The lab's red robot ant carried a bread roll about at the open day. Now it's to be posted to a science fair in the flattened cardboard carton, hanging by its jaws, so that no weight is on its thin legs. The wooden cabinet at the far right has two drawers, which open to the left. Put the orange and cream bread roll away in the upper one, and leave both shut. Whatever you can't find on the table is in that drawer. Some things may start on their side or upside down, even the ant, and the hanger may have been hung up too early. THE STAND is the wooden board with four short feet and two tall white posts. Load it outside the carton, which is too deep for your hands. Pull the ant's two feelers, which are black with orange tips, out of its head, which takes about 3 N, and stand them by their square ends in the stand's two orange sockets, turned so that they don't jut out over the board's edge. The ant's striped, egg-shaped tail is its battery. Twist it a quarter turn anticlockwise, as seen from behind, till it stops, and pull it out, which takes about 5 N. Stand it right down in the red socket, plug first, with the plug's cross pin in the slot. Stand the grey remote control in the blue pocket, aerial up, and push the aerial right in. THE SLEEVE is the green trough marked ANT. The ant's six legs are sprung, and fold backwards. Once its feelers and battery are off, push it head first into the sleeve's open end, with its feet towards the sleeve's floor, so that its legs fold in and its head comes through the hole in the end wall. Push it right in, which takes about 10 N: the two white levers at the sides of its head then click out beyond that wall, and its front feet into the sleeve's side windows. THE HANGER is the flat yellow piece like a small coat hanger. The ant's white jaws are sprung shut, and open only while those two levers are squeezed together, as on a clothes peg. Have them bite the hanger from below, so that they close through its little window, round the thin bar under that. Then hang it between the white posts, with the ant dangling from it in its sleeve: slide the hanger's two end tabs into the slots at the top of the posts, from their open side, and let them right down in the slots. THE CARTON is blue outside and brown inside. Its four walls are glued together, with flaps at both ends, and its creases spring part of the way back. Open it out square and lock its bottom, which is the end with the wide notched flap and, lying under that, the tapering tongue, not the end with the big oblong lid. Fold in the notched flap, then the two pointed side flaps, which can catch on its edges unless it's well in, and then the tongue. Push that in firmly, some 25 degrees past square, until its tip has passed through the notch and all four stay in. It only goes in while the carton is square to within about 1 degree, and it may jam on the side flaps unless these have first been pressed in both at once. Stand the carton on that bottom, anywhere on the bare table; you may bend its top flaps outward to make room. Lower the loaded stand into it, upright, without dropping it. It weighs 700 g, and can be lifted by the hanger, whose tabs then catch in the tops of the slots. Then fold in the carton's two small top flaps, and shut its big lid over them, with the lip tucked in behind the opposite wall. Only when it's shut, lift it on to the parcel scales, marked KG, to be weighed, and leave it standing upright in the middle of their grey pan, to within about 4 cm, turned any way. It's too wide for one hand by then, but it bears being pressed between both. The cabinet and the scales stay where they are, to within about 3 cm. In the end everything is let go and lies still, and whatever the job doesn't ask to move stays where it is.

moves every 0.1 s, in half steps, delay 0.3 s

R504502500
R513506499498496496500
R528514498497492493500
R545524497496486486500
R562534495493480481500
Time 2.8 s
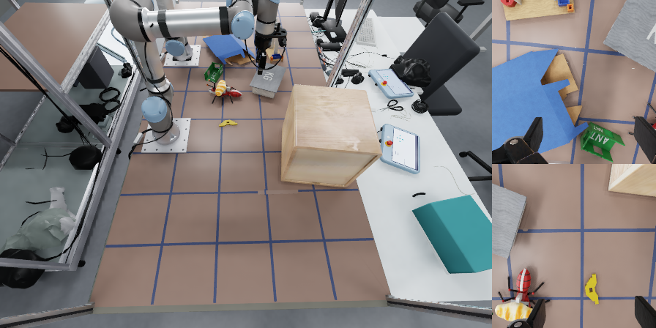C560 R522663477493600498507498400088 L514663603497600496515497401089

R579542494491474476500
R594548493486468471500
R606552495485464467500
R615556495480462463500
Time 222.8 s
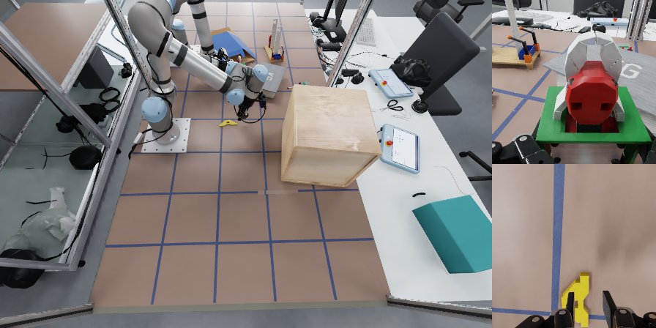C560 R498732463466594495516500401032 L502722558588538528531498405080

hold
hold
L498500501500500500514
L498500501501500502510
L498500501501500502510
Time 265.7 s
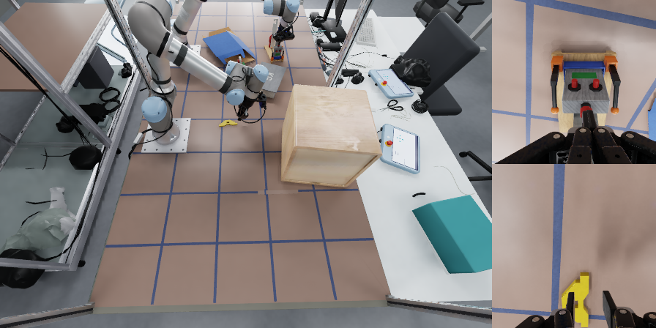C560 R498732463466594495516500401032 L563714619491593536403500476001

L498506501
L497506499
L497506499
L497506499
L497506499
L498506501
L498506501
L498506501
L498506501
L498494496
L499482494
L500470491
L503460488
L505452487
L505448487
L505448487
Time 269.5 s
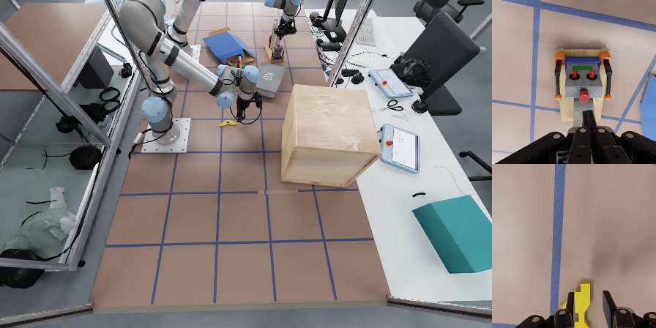C560 R497735463480598497516500401032 L564704616491593536403500476001

R497508499501500488500
R498508501501500488500
R498508501502500490500
R498508501502500490500
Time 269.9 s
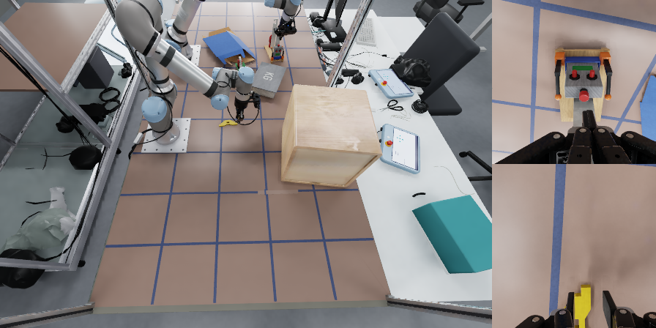C560 R497737463486599498516500401032 L564704616491593536403500476001

R498508501502500490500
R497508499502500490500
R497508499502500490500
R499506498502500490500
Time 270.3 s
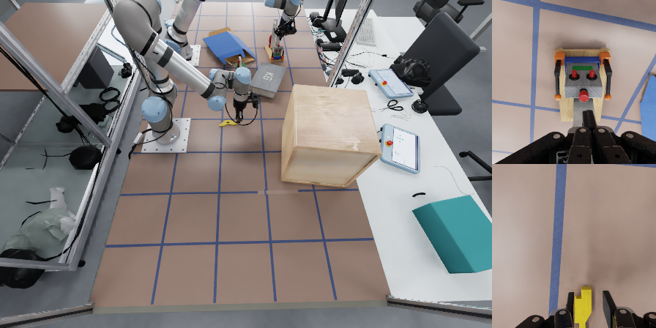C560 R497738463491600499516500401032 L564704616491593536403500476001

R499506498501500488500
R500506500501500488500
R498508501501500488500
R498506501501500493500
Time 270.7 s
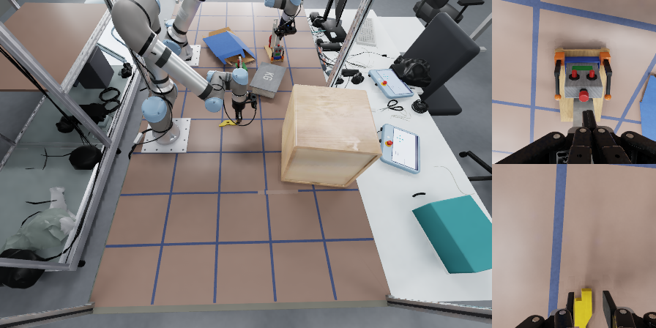C560 R496739463495600499516500401032 L564704616491593536403500476001

R498504501
hold
hold
hold
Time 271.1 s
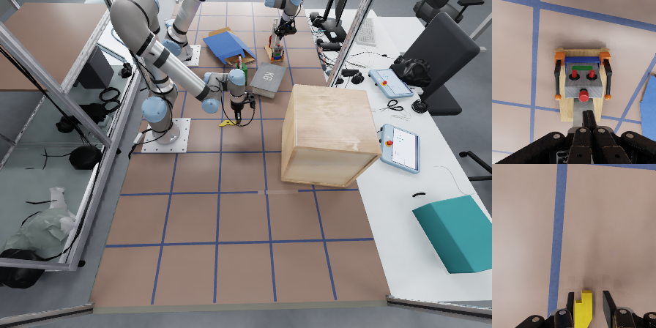C560 R496740463499600500516500401032 L564704616491593536403500476001

hold
hold
hold
R500508500
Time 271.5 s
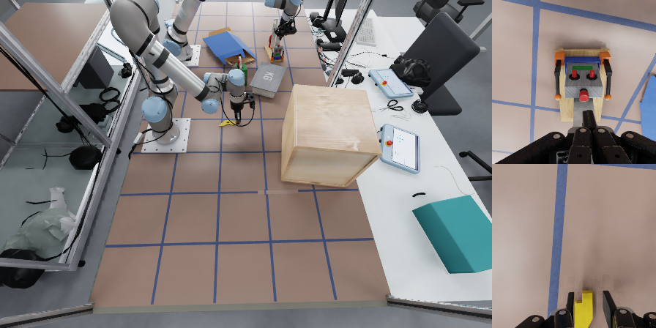C560 R496740463500600500516500401032 L564704616491593536403500476001

R499514498
R499522498
R499528498
R499530498
R499532498
R499526498
R499518498
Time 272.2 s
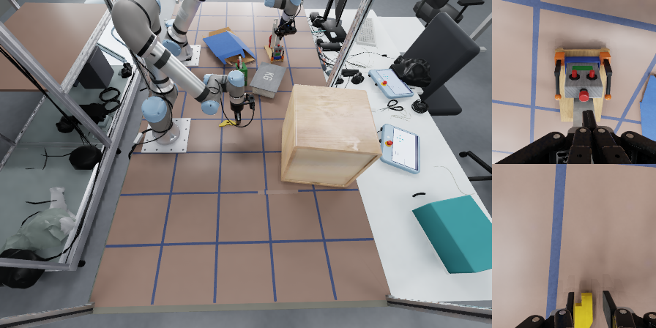C560 R496742463500600500516500401032 L564704616491593536403500476001

R500512500500500500468
R498506501500500500468
R498504501500500500468
hold
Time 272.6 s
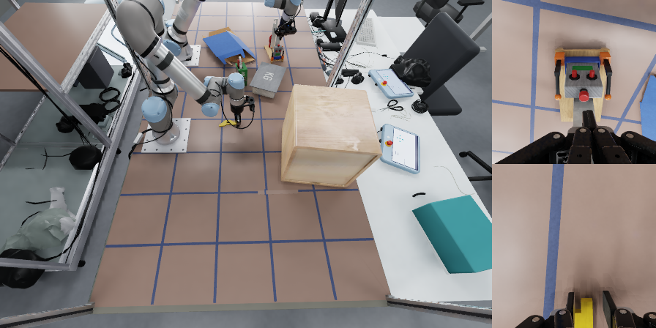C560 R496745463500600500516500401032 L564704616491593536403500476001

R500502500500500500481
R500502500500500500488
R500502500500500500488
R498502501500500500488
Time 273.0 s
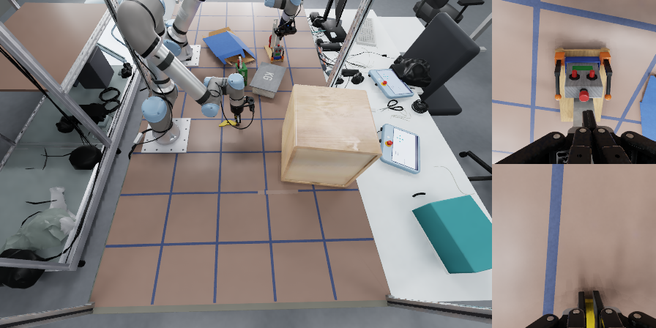C560 R496745463500600500516500401011 L564704616491593536403500476001

hold
hold
hold
hold
R498490501
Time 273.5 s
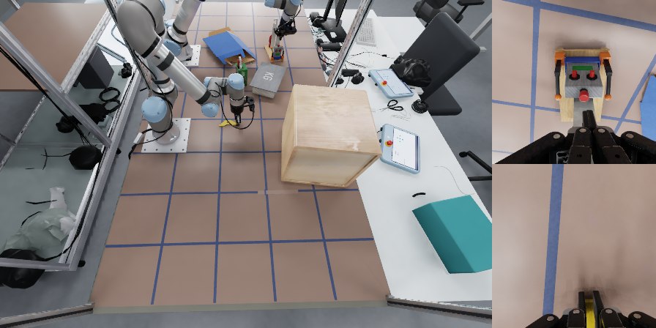C560 R496745463501600500516500401011 L564704616491593536403500476001

R498478501
R498466501
R502454499
R502450499
R502448499
R502450499
R502462499
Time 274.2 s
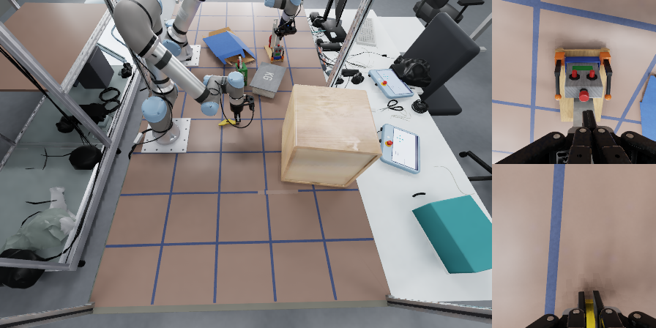C560 R496743463500600500516500401011 L564704616491593536403500476001

R502474499
R503484501
R503490501
R503494501
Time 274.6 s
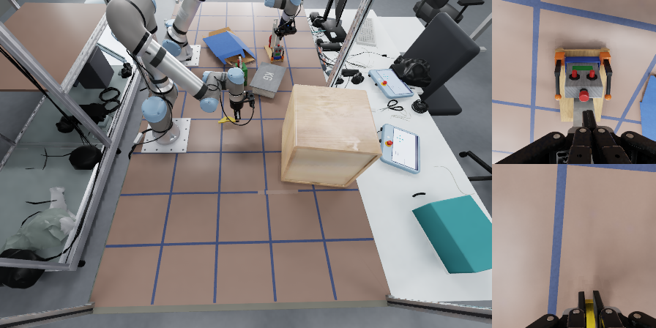C560 R496737463500600500516500401011 L564704616491593536403500476001

hold
hold
hold
hold
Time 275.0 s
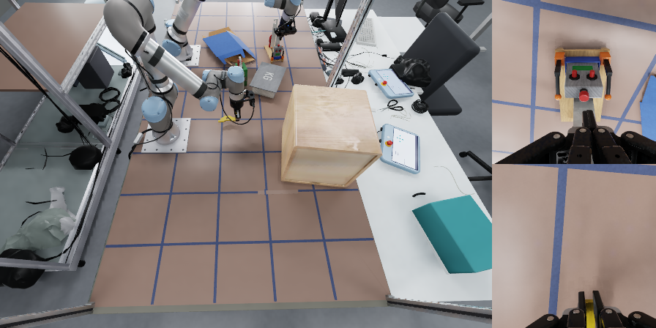C560 R496735463500600500516500401011 L564704616491593536403500476001

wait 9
R503498501
R515496504497504495490
R536490510494506487490
R559480518489512476490
R585470531487516467490
R605456546485520454490
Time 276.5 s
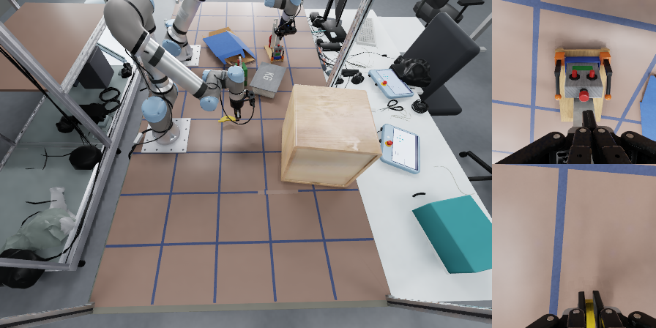C560 R496736463501600500515500401011 L564704616491593536403500476001

R625442563487524444490
R637424584491530434490
R640406605498534426490
R639388627507536417490
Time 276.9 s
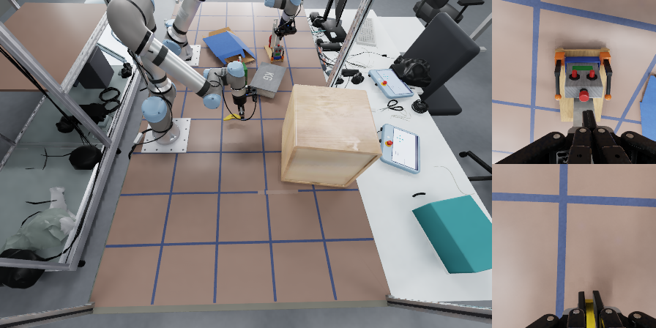C560 R505733466513599494509493401011 L564704616491593536403500476001

R629370647518538412490
R613354666529540407490
R590340679542540405490
R564332689553538406490
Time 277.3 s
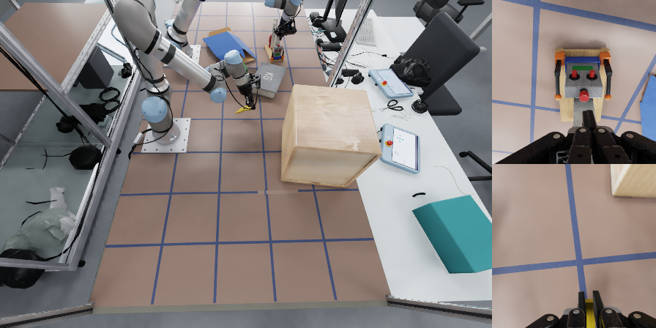C560 R522723478540591488493490401011 L564704616491593536403500476001

R536326691565536408490
R509328688574532412490
R483332680582526420490
R461342666587522426490
